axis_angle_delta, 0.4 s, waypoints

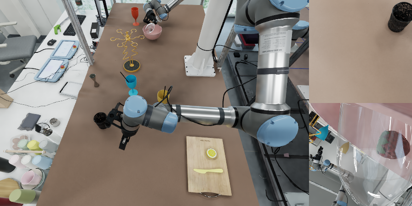R 404 -420 169, -34 94 -5, -77 -31 -56, 10. L 516 820 276, 23 0 -97, -25 -97 -6, 87. Camera 375 1109 1021, 1 -56 -83, -100 -3 1

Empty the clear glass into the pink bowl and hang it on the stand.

right position: 0.0 0.0 7.4; rotation: 0.83 0.55 -0.06 0.5; gripper: 0.0
